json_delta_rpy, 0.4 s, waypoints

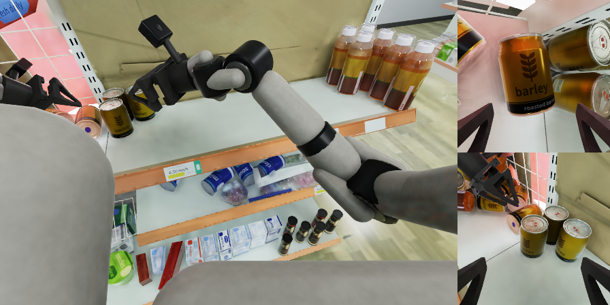R 509 241 178, 36 87 -34, 92 -38 0, 89. L 535 481 90, 51 -34 -79, 22 -84 50, 78. Base. Camera 61 59 422, 70 1 -71, 0 -100 -2

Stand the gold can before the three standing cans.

{"right": {"position": {"x": 0.0, "y": 0.0, "z": 0.2}}, "left": {"position": {"x": -7.0, "y": 2.8, "z": -4.7}, "rotation": {"roll": 2.2, "pitch": 0.6, "yaw": 1.8}, "grip": 0.93}}
